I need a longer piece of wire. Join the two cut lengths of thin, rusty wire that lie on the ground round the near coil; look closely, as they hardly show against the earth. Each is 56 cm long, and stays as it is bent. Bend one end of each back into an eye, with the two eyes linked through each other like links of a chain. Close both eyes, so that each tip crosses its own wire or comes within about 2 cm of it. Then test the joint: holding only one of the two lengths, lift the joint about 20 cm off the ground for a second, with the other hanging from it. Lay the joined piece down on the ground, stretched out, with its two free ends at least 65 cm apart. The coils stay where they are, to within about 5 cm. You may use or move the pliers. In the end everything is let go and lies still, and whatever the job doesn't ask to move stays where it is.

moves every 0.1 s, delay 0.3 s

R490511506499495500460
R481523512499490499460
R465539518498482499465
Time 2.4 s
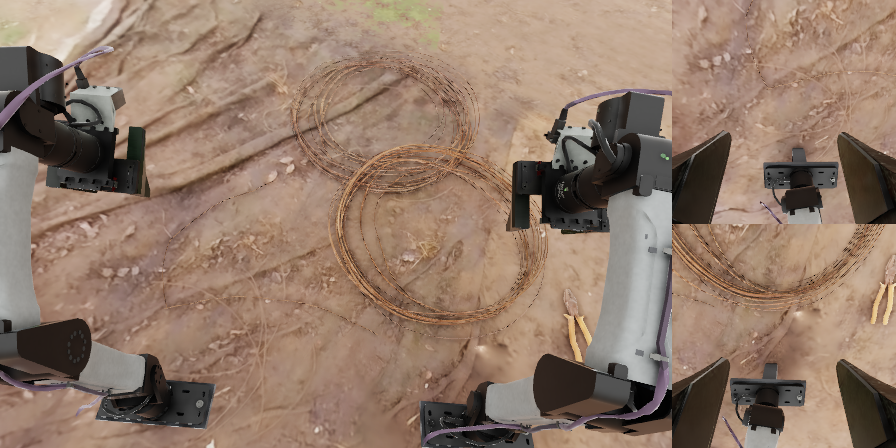C557 R585635342501588547600502494087 L412633352507585552599498490087

R456545523499477498488
R450545524502474497493
R448544525504473497500
R447545523504473497500
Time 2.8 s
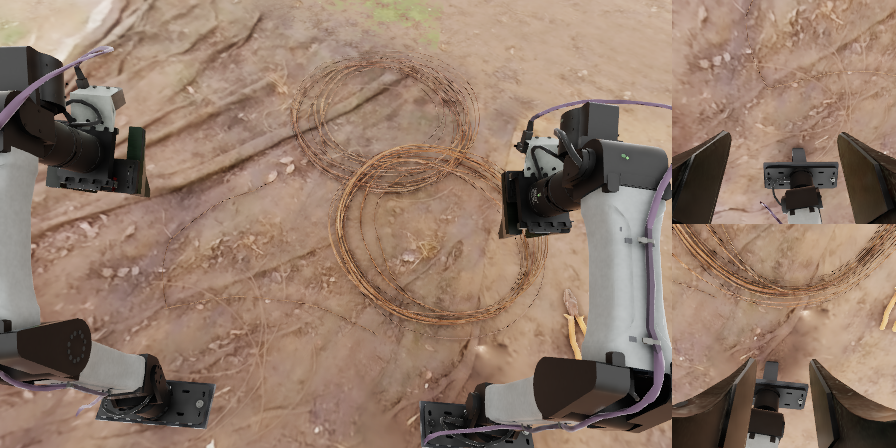C557 R577646344494592540600504505040 L412633352507585552599498490087

R446546522504473498500
R444548519503474498500
R441551515502474498500
R439551510501474498500
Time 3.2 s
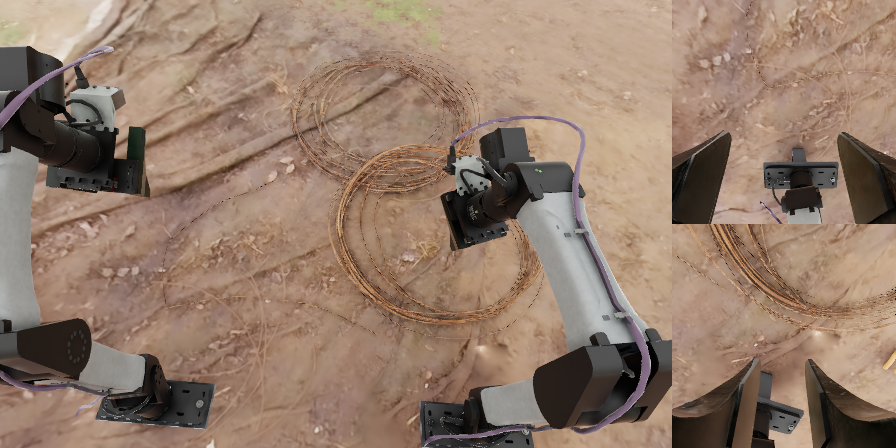C557 R558663348485593535594502534036 L412633352507585552599498490087

R438550507502474498500
R439550502501474498500
R439550498501474498500
R440551493501475499500
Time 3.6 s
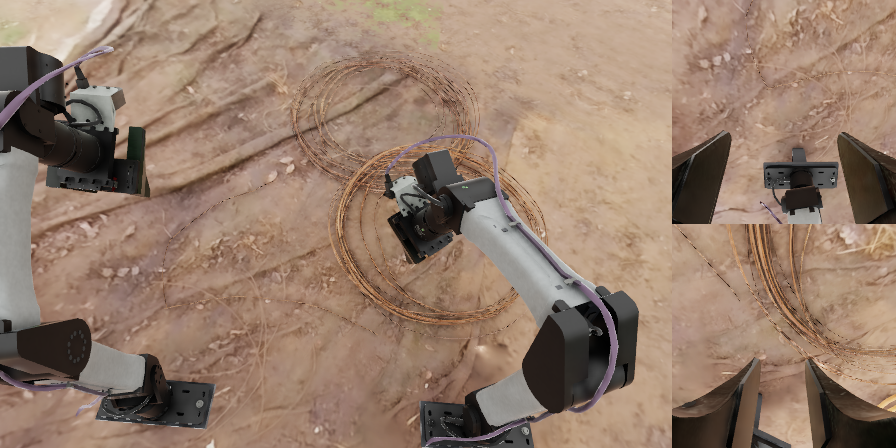C557 R539680349479594527581501559036 L412633352507585552599498490087

R441553489501476499500
R445556485501477499500
R447559484501478499500
R460558486501483499500
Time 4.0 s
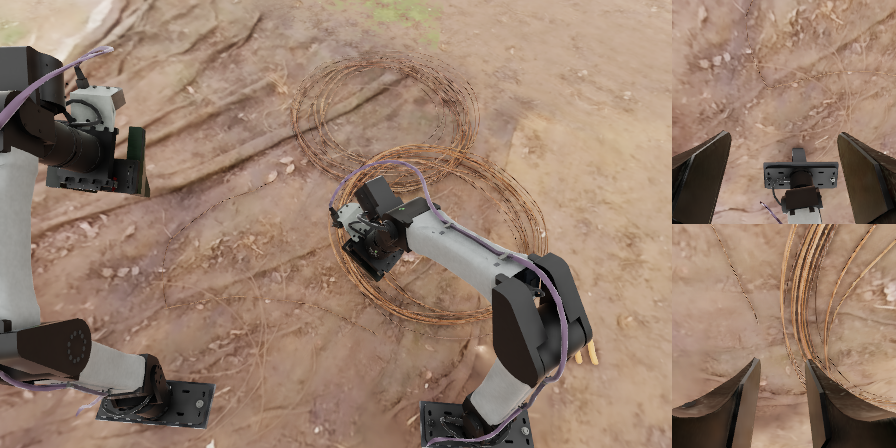C557 R519696346475595520562501578036 L412633352507585552599498490087

R470555490501487500500
R484545496501492501500
R491536501502495501500
R495522501501497501500
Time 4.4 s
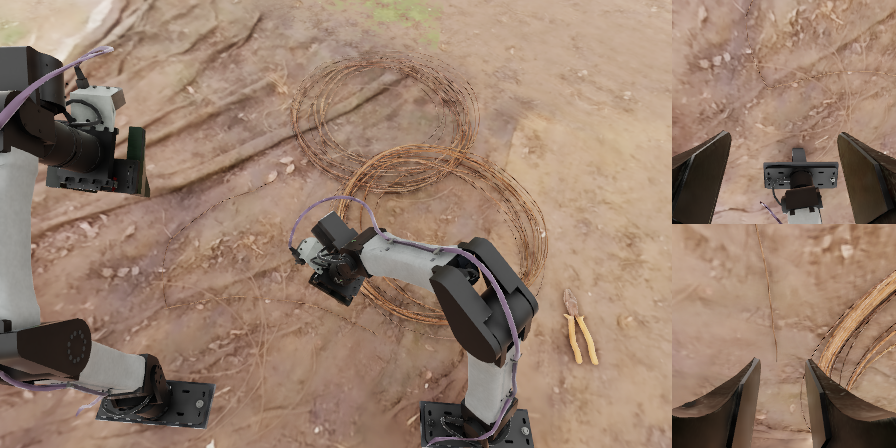C557 R503715339474596513545500589036 L412633352507585552599498490087

R496513500501497501500
R498507498
R500507496
R502507494498497499500
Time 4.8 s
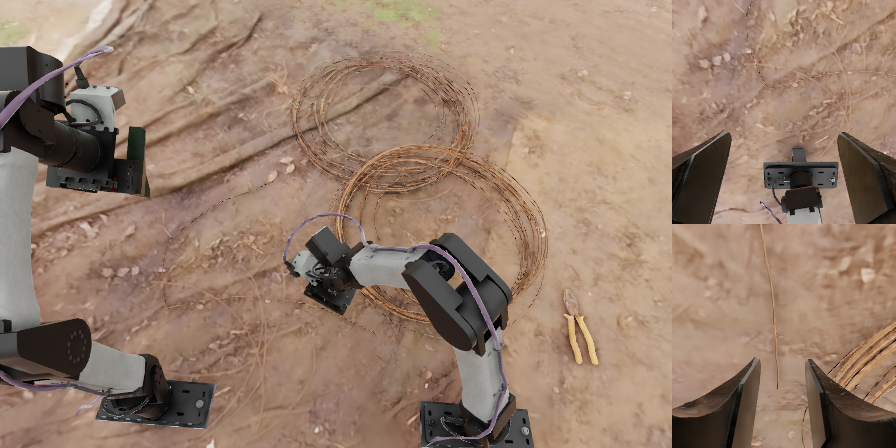C557 R501725339472595513542499591036 L412633352507585552599498490087

R502507494498498498500
R502507494498498498500
R502505494
R501503496
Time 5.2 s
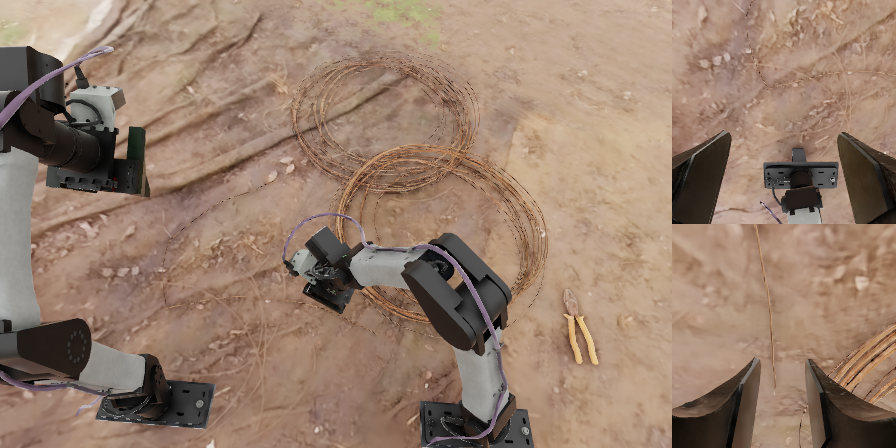C557 R500725340471595515541498591036 L412633352507585552599498490087

R501501497
hold
hold
R500520497
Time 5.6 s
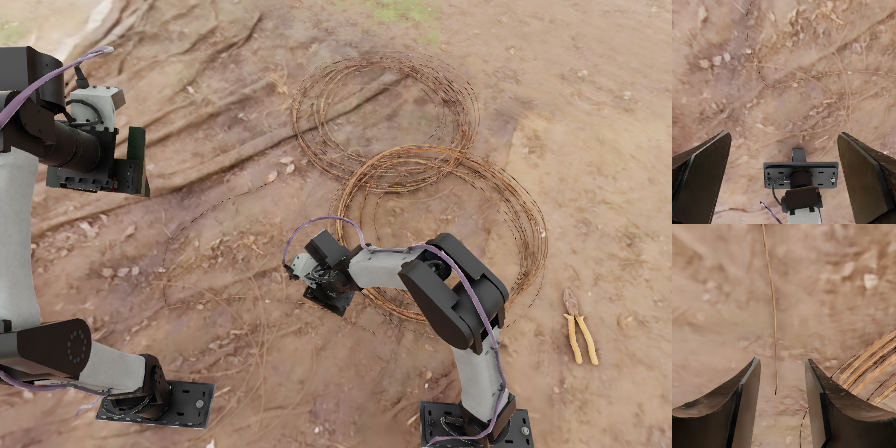C557 R500727339472595513540499592036 L412633352507585552599498490087

R500541495500501501500
R500547496500501501492
R498539500501501502492
R491518508504502505489
R487507512505502506493
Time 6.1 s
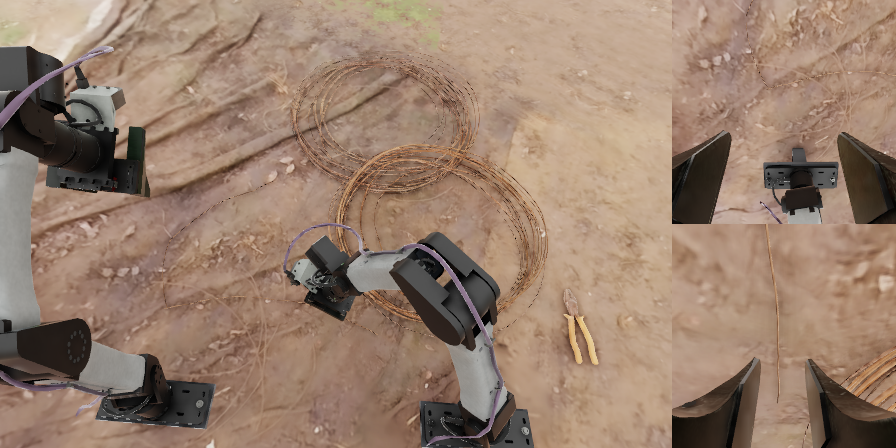C557 R502735337474596511539500592035 L412633352507585552599498490087

R489503511504502505488
R490504513505502505491
R491504512505502504489
R492504511504502503493
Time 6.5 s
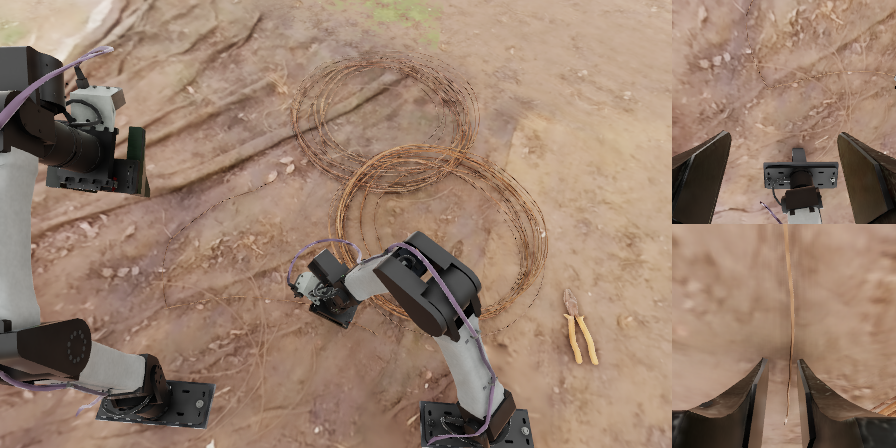C557 R503742334475596508539502592021 L412633352507585552599498490087

R494504510504502503500
R495504508503502502500
R495503508503502502500
R495502508503502502500
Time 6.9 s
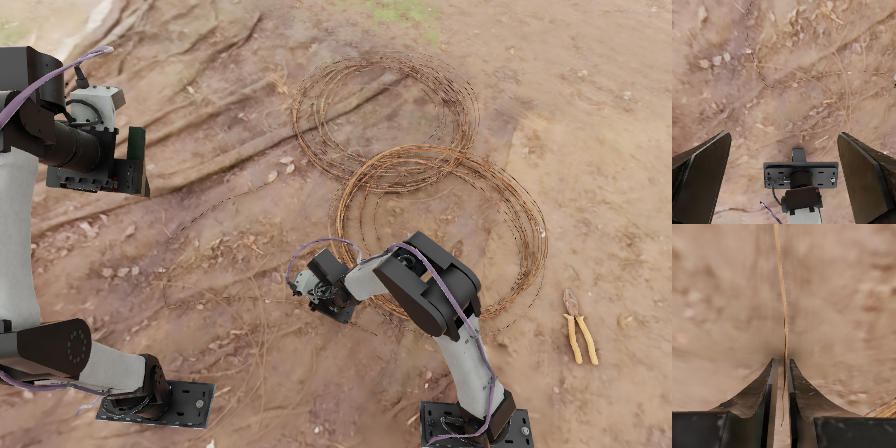C557 R502742335473596510539501592007 L412633352507585552599498490087

R495502508503502502493
R495502508503502502493
R495502506502502502500
R495502506502502502500
R495502506502502502500
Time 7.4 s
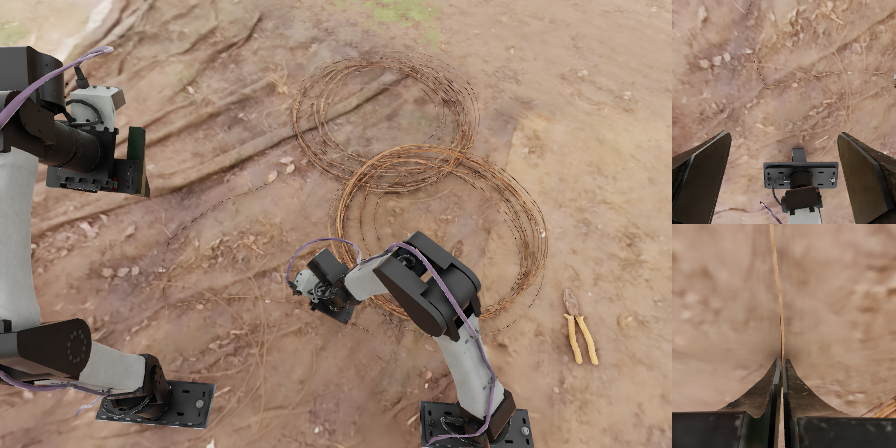C557 R502742336473596511539500592002 L412633352507585552599498490087

R495498506502502502499
R496494506502502502499
R503485498499502499499 L502510501498506503460
R511476490495502495499 L503520503495512507460
R511454491495503495499 L506534505492522512469
R509432494497505496499 L508540508491529516492
R508417500500509500499 L507543511490533518495
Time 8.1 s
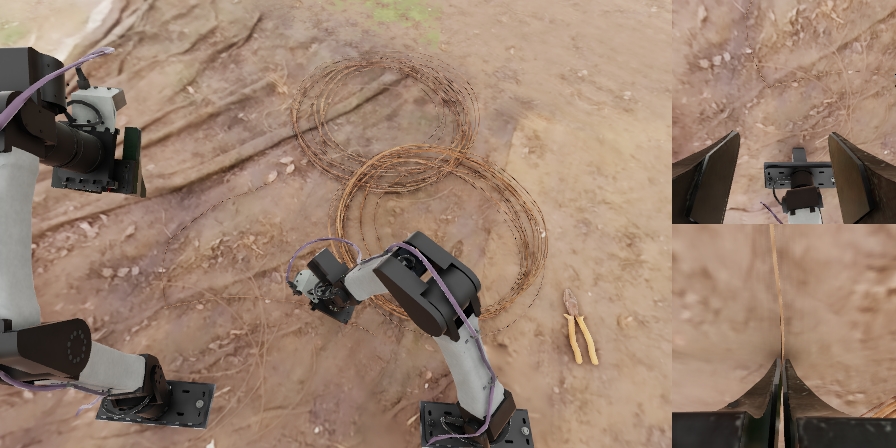C557 R502742336473596511539500592002 L412634352507586550599499488060

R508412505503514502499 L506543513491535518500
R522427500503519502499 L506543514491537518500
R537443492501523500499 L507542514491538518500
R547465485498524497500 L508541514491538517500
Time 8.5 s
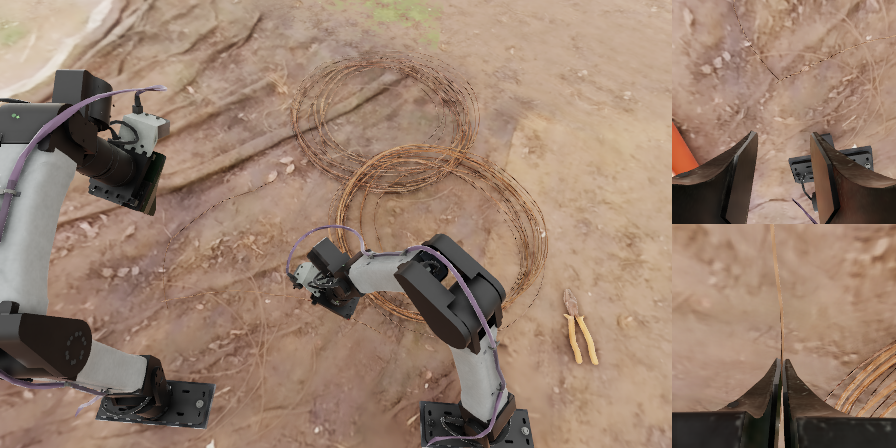C557 R503727334474596510541502591001 L415647353508592538592507462042

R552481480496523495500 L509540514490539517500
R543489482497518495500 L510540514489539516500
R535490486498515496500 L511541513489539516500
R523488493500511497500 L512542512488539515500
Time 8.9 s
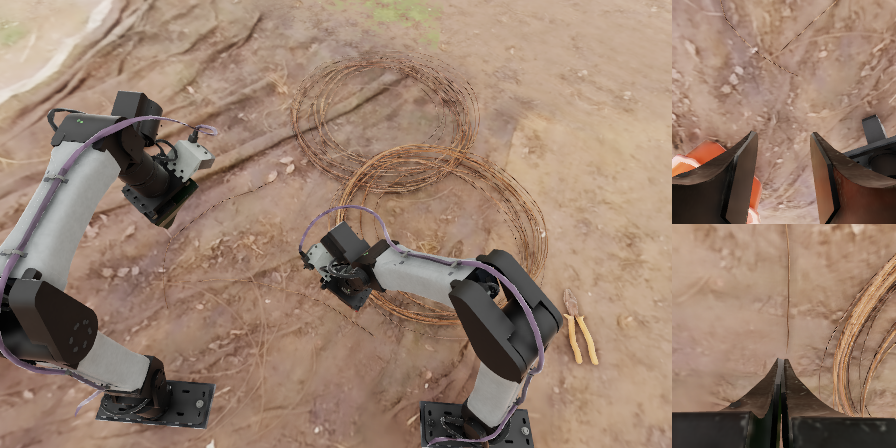C557 R509712334472595516556502583000 L419661357505597525570514430042

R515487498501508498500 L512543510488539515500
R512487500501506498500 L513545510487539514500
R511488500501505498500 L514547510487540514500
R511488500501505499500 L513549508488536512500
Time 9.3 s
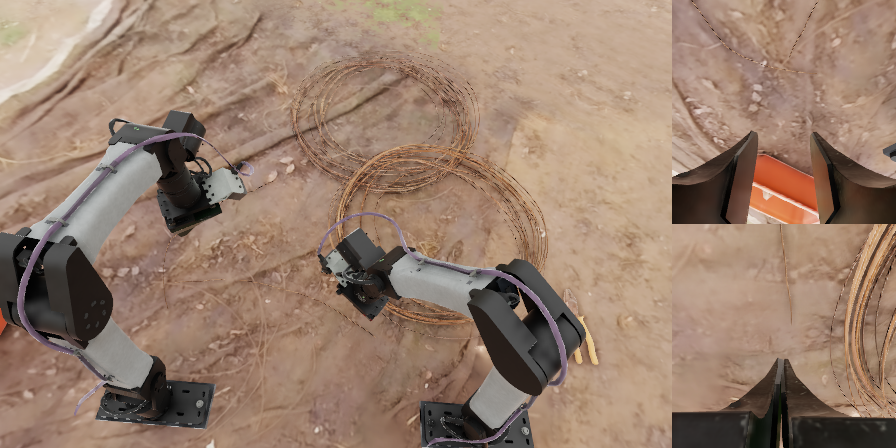C557 R516712329477596515564503577000 L424674361499599513537512408042

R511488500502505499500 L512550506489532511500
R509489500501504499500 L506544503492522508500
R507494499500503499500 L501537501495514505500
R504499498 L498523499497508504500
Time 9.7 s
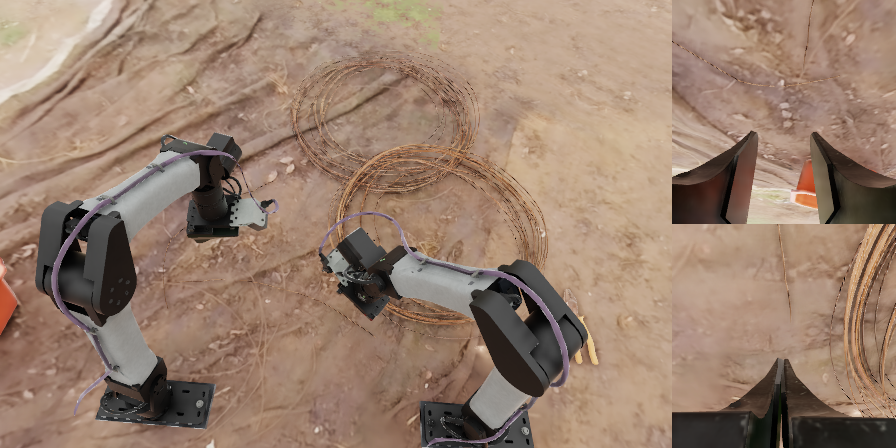C557 R517711330477596516565503576000 L430689365491600504501504400042

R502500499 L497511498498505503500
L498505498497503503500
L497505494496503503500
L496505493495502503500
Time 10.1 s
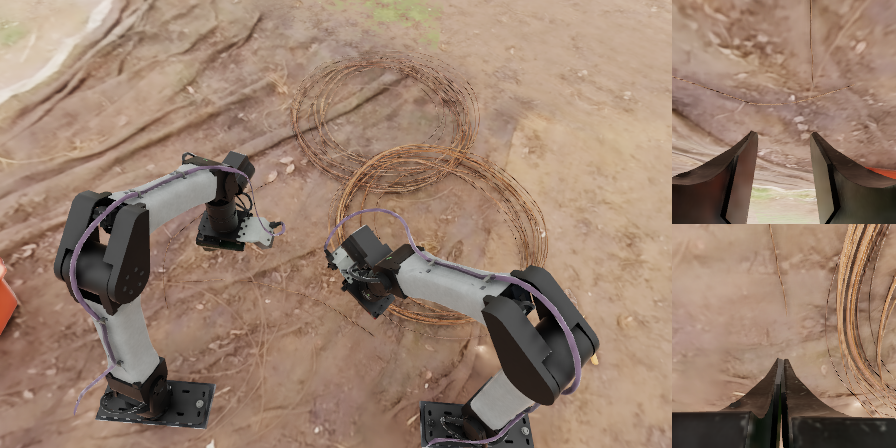C557 R519709330479596517568502574000 L432699367488599502488501401042

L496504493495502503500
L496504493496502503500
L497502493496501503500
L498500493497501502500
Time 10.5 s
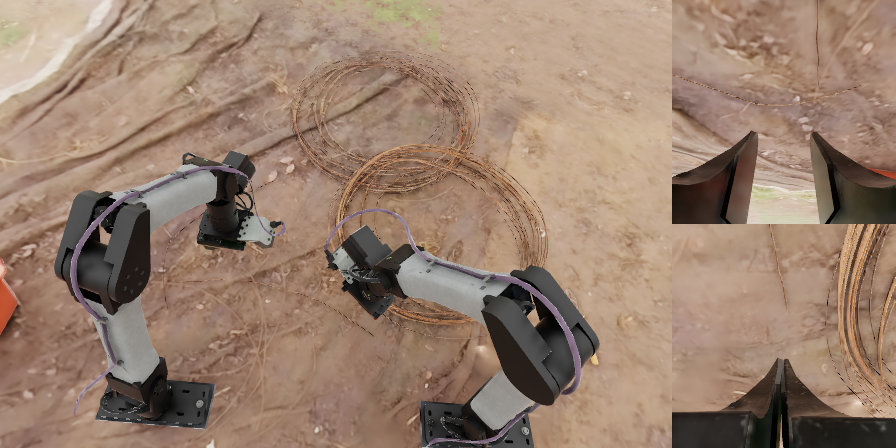C557 R519709329479596517568502573000 L432700368488599503487502401042

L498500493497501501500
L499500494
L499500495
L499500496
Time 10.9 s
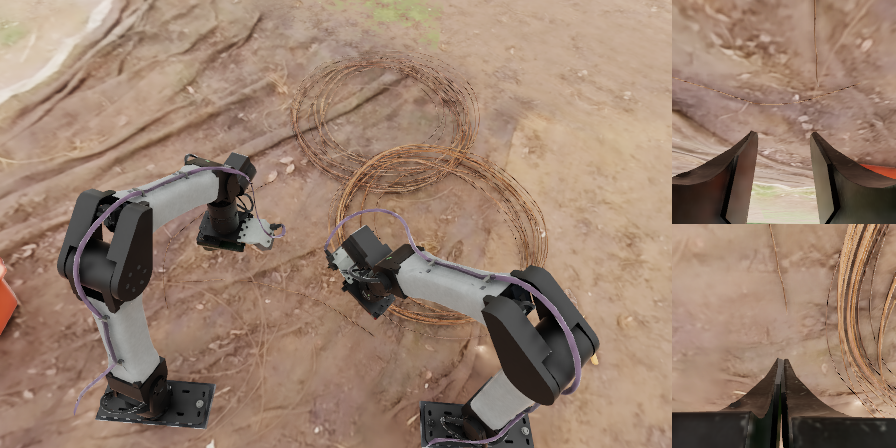C557 R519709329479596517568502573000 L431700367487599502485500401042

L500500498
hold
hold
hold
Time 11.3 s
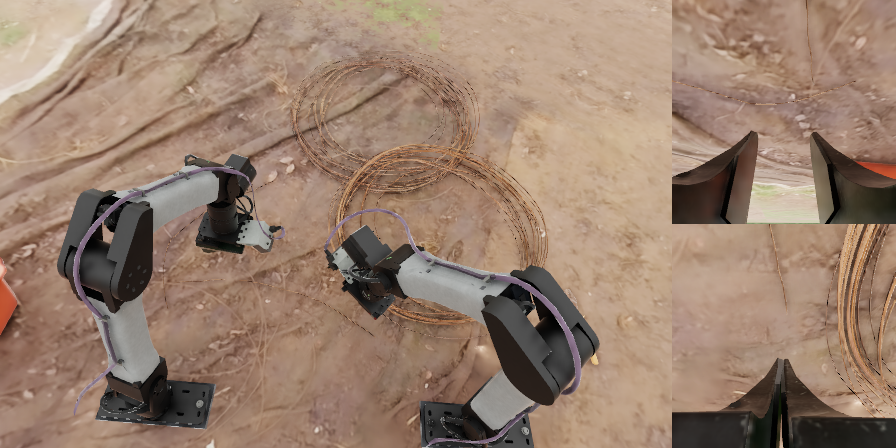C557 R519709329479596517568502573000 L431701366486599500485498401042

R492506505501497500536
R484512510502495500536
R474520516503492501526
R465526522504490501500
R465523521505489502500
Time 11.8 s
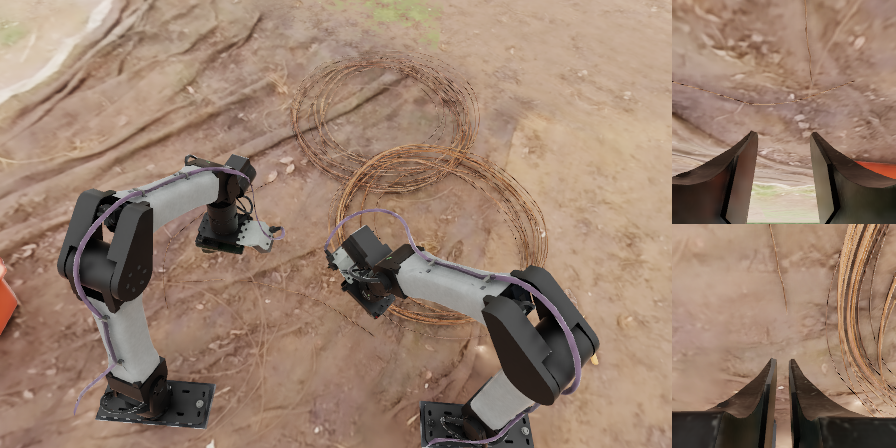C557 R519709329479596517568502573022 L431701366486599500485498401042

R463523522506488503500
R462525523506488503500
R466524520505489503500
R470531516505490502500
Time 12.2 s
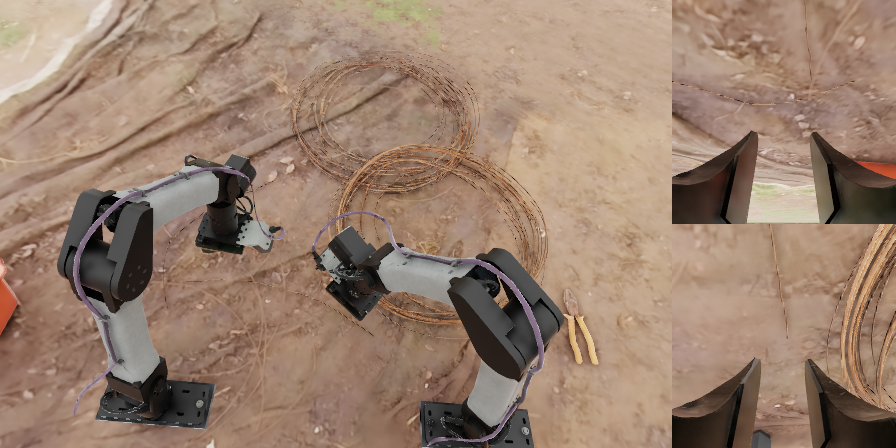C557 R513716333479596516564501577036 L431701366486599500485498401042

R474536513505491502500
R477535512504492502500
R481534509504493502500
R484529508504494503500
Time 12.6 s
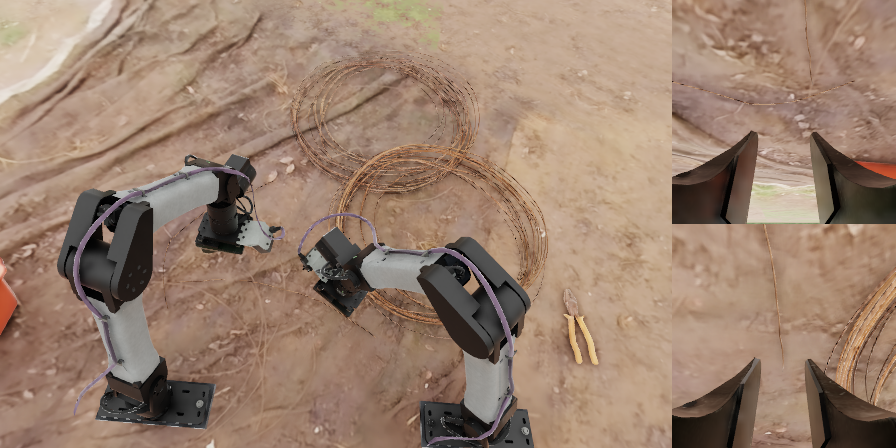C557 R506724338477596517559500581036 L431701366486599500485498401042

R486524507504495503500
R488524504503495502500
R490524501502496501500
R492524500502496501500
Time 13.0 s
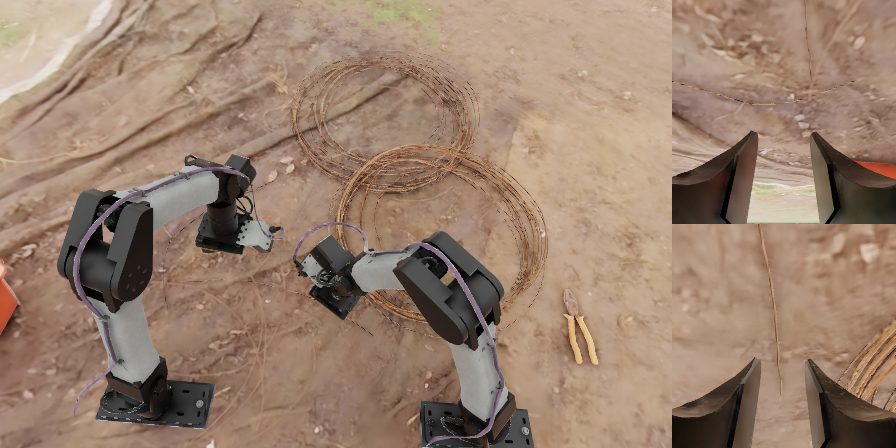C557 R504732340476595518556499583036 L431701366486599500485498401042

R493520499501496500500
R494518498501496500494
R495518497501496500494
R495518497501496500500
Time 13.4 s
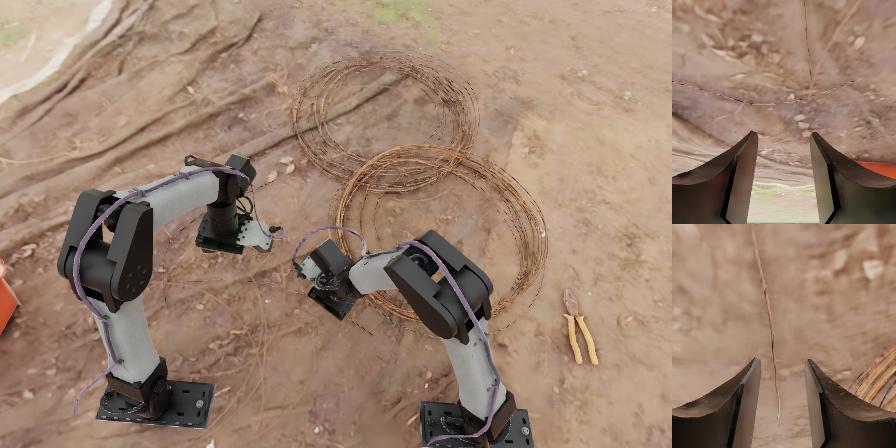C557 R503737341475595519556498583036 L431701366486599500485498401042

R496518496500496499492
R497518495500496499492
R497516495500496499487
R496514496500496499491
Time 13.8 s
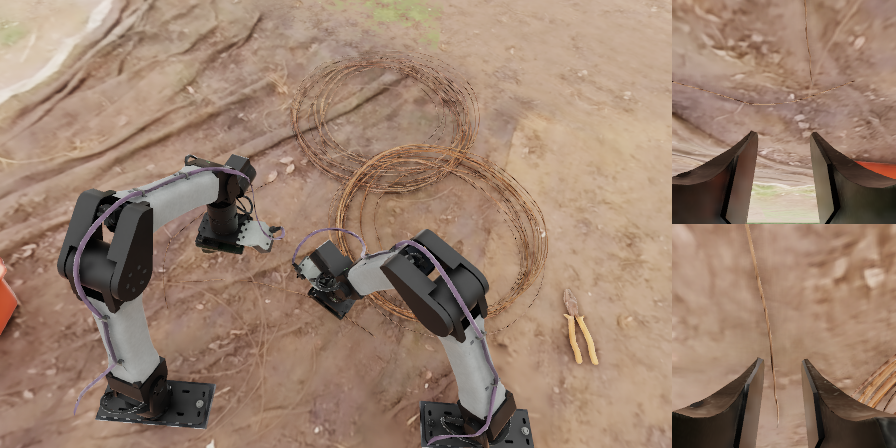C557 R502738342474594520556498583029 L431701366486599500485498401042

R496513495500496499489
R497512495500496499494
R496511495500496499500
R496509495500496499500
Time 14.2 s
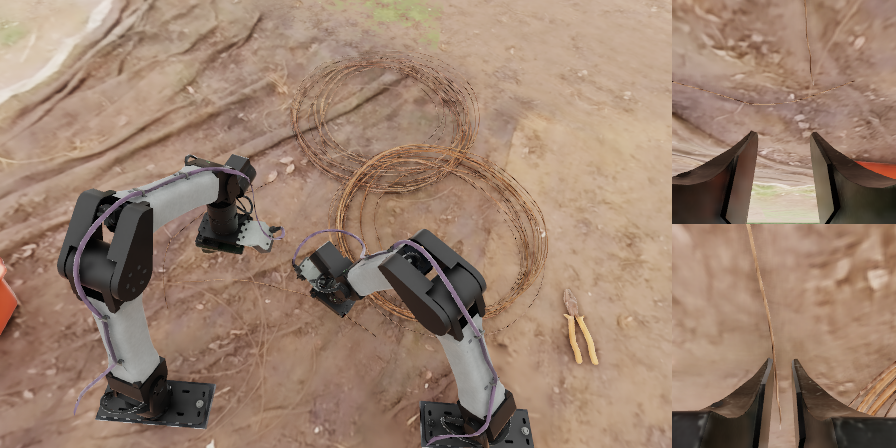C557 R502739342474595520556498583013 L431701366486599500485498401042

R497508496500496499493
R498506498500497500493
R498506498
R498506498
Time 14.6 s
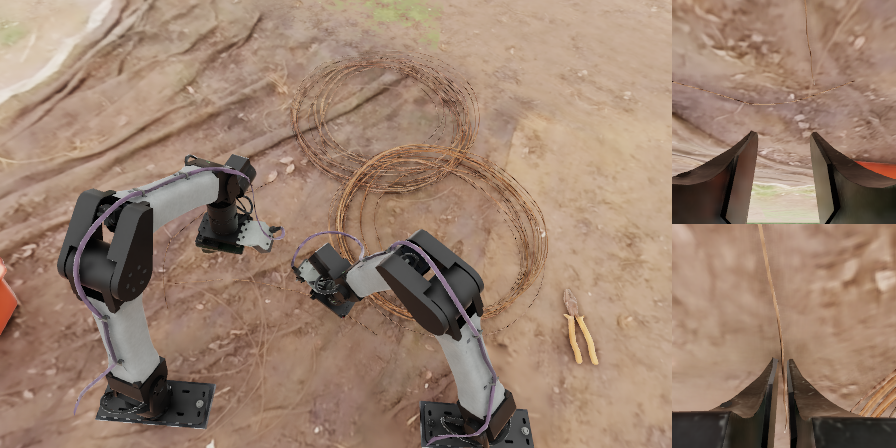C557 R502740341474595519555498583005 L431701366486599500485498401042

R498506498
R498506498
R498506498
R498506498
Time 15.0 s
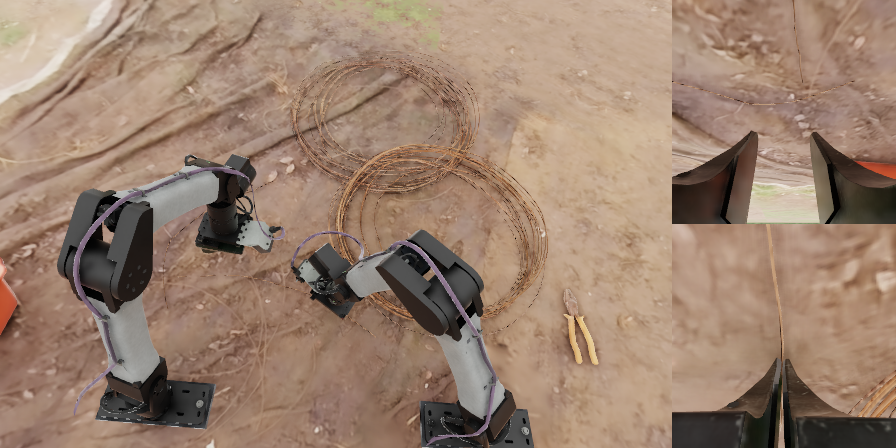C557 R502740341474595519555498584002 L431701366486599500485498401042

R498505498
R498505498
R498505498
R498505498
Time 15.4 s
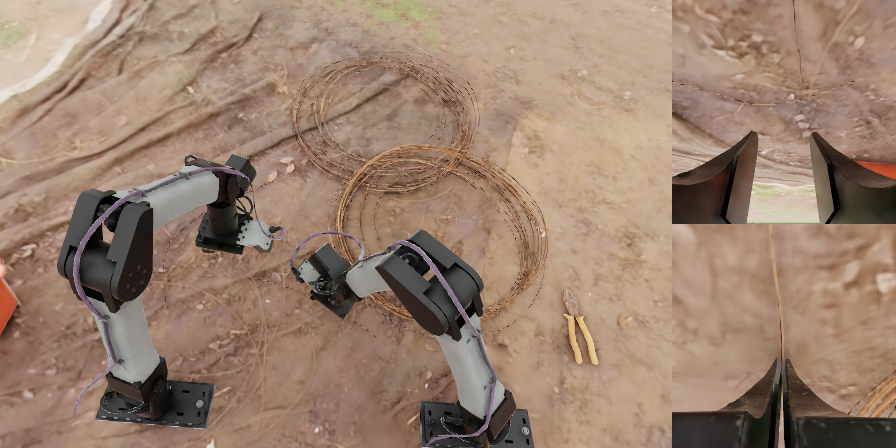C557 R502740341474595519554498584001 L431701366486599500485498401042

R498505498
R498505498
R498505498
R498505498
R498505498
R498505498
R498504498
R498504498
R498504498
R498504498
R499500499
R500495500
R500489500
R500483500
R500474500
R500466500
R499466501
R497469503
R496475503
R497479502
R496481503
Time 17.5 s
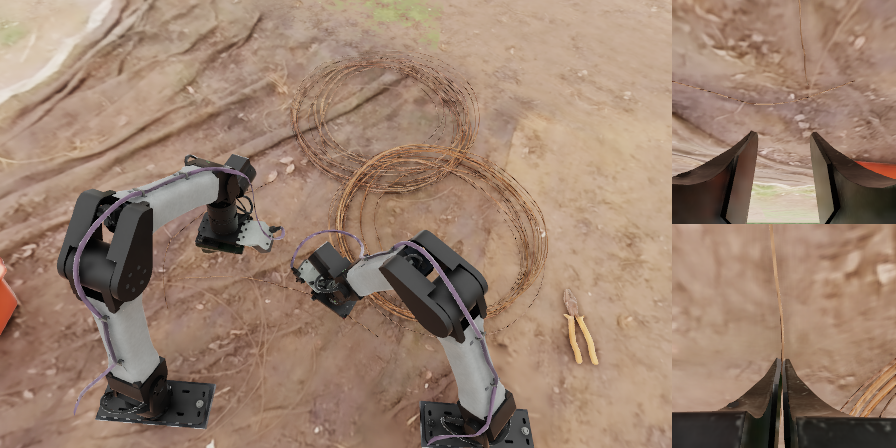C557 R502738340475595518553498585001 L431701366486599500485498401042

R496487503
R498494501
hold
R501502499
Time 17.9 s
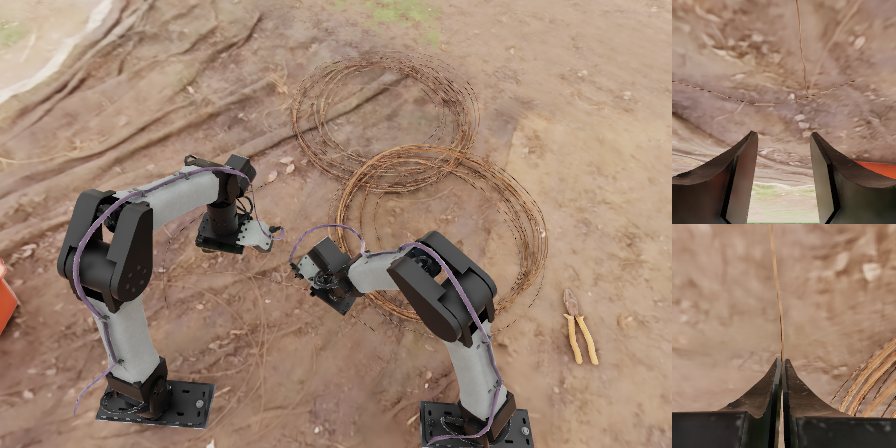C557 R502733341474595519553498585001 L431701366486599500485498401042

hold
hold
hold
R510495493498503498499
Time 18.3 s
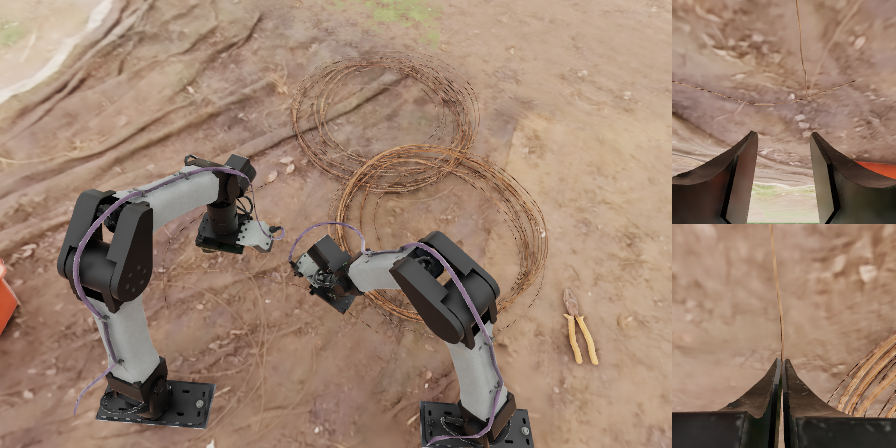C557 R501732341474595518553498585001 L431701366486599500485498401042

R521488485496505496499
R531477478495507495499
R539470473494509495499
R542467473494511495499
R543468474495512495499
R538474476495511496499
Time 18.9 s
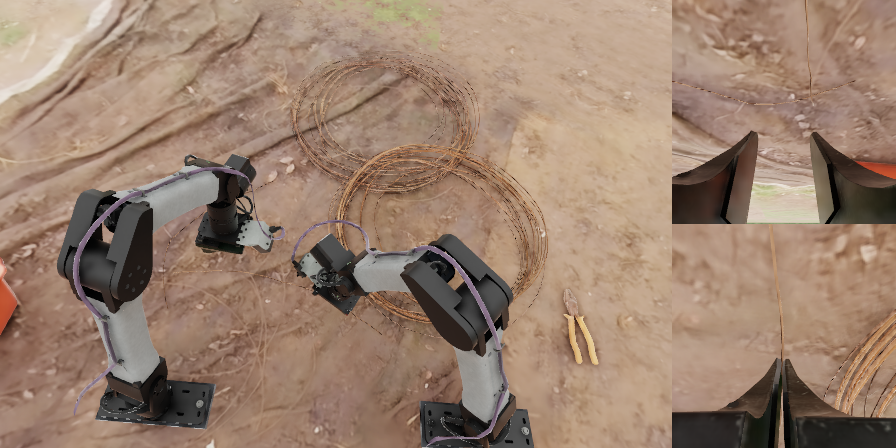C557 R505726338475595517554499584001 L431701366486599500485498401042

R535479478496510496499
R528486484496508496499
R524491487497507497499
R518499490497506496499
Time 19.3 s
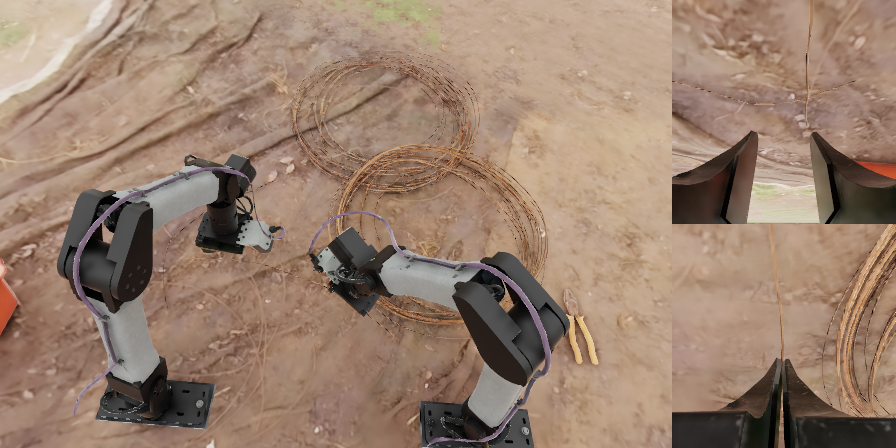C557 R513713333476595518561500579001 L431701366486599500485498401042

R515504492497505496499
R512507493497504496499
R511507494498503497499
R510507495498503497499
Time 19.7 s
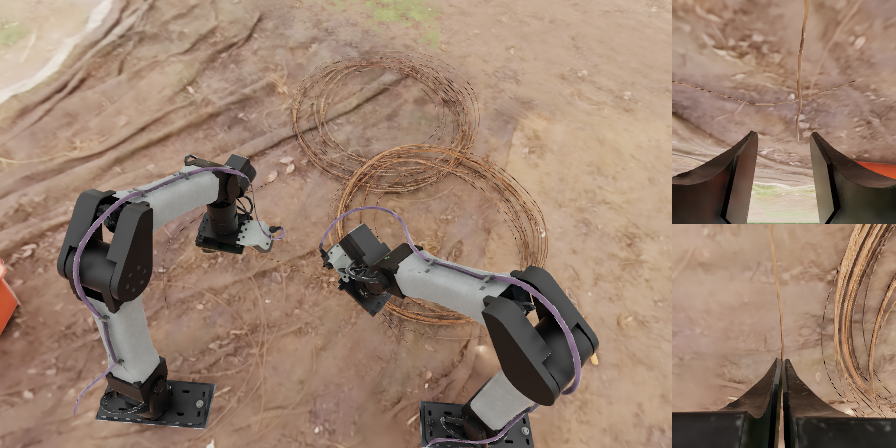C557 R517708331476595519564501577001 L431701366486599500485498401042

R510507495498503497499
R508505497499503497499
R506503499500502498499
R504502500
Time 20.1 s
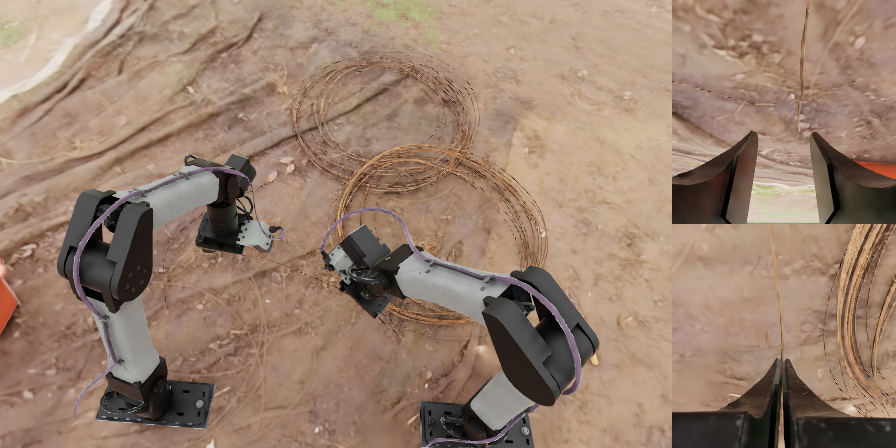C557 R518709330477596517564502577001 L431701366486599500485498401042

R503501501
R501500501
hold
hold
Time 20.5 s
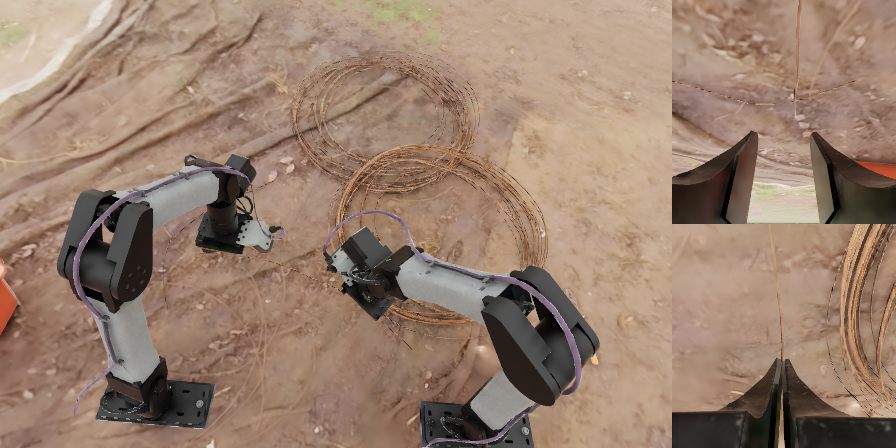C557 R519710329478596516566502575001 L431701366486599500485498401042

hold
hold
hold
hold
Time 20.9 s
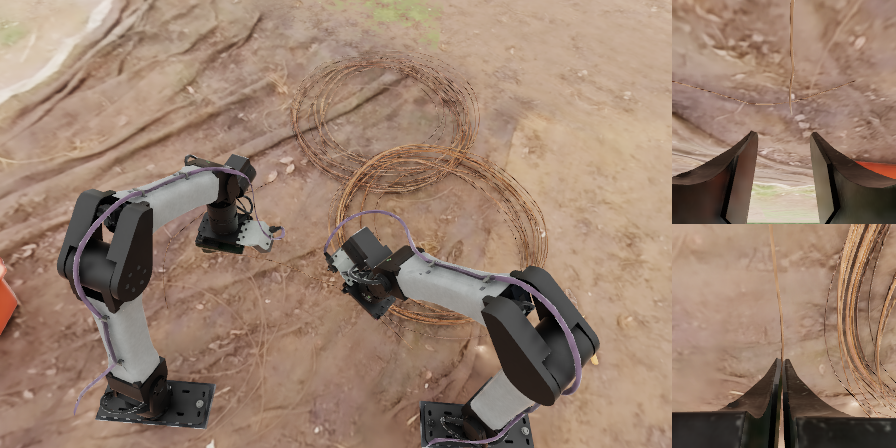C557 R520710329479596517566501575001 L431701366486599500485498401042

L497516497499498502492
L494533494498497504492
L495539494497497504495
L496538498498498504500
L498531501499498503489
L498524501499498502489
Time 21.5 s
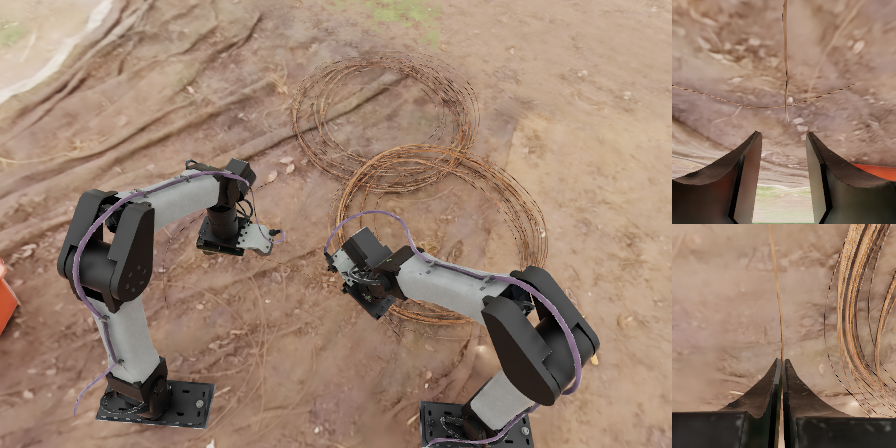C557 R520710329479596517566501575001 L430704365486599500485498401036

L498517500499498502493
L497515499498499503500
L496515496497499503500
L496515495496499503500
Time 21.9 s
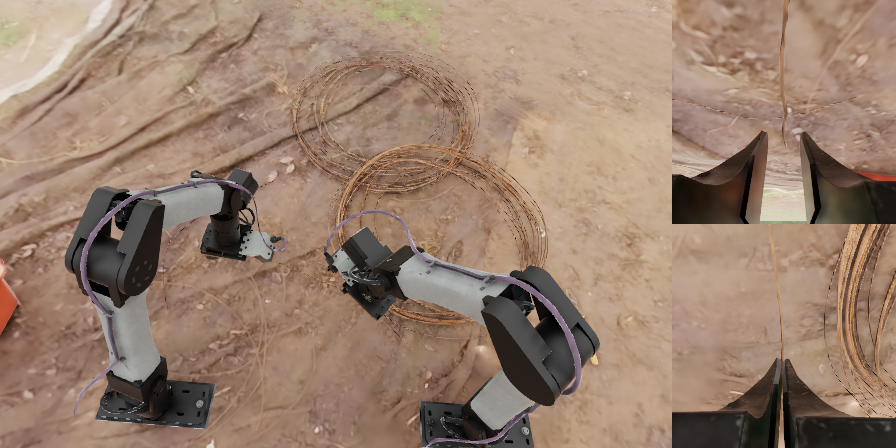C557 R520710329479596517566501575001 L430710365485599501486498401026

L496515495496499503475
L496514495496499503475
L496511496496499503488
L496506497497500502500
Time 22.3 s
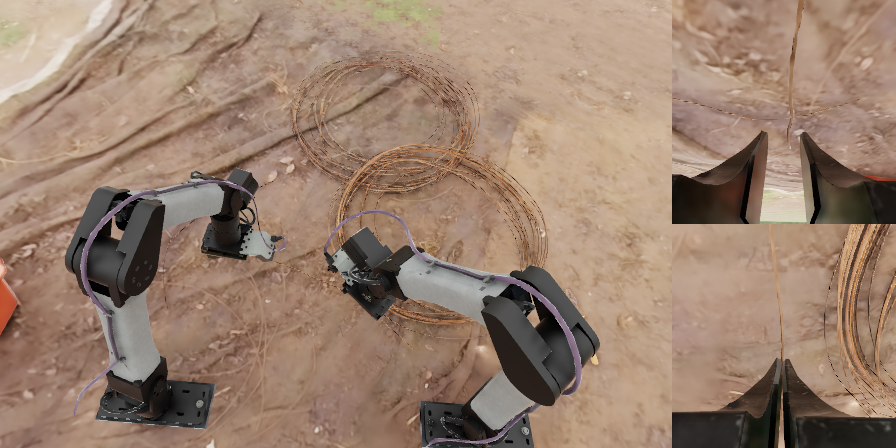C557 R520710329479596517566501575001 L430711366485599501486499401019

L496503497
L497500498
L497500499
L497500499
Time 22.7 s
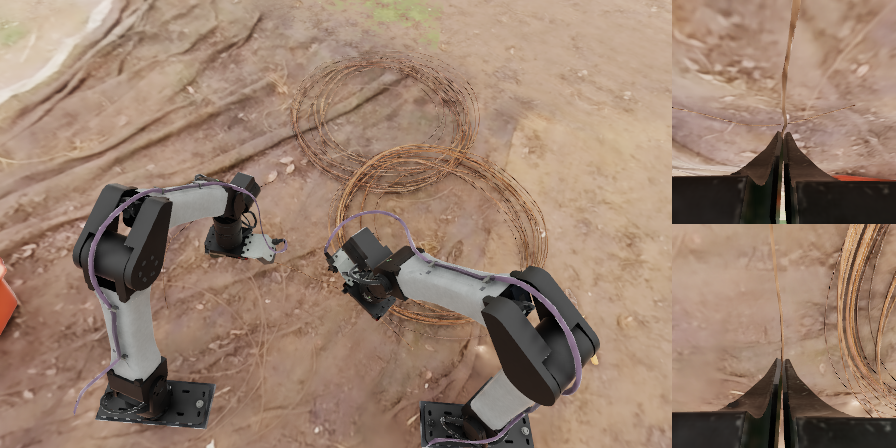C557 R520710329479596517567501575001 L430714365484599499488497401001

R502500503499486501499 L497500499
R505501506498472502499 L497499499
R510501515497464502499 L498498499
R513501522497460502499 L498498500
R512503525496459501499 L499498500
R511505523495458500499 L499498500
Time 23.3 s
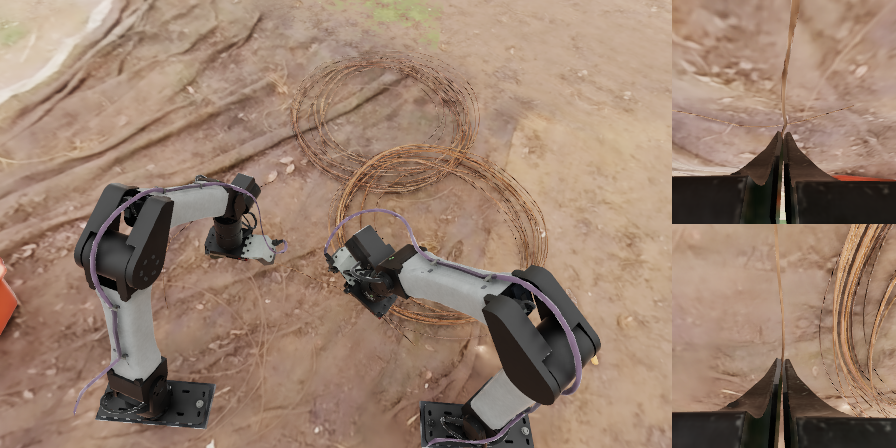C557 R521709330477596516559501581002 L430714364484599498488496401001

R509506521494457500499 L499498500
R508506520494457500499 L499498501
R505507521494459500499 L499498501
R504507522495461501499 L500498501
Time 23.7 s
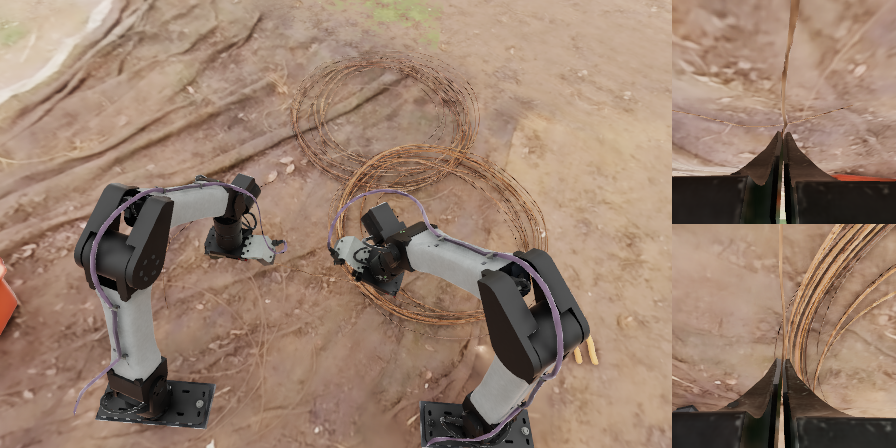C557 R525709340472596508533501595002 L430714364484599498488496401001

R501508522496467501499
R499508522496473501499
R498508511496481501499
R498508501495486501499
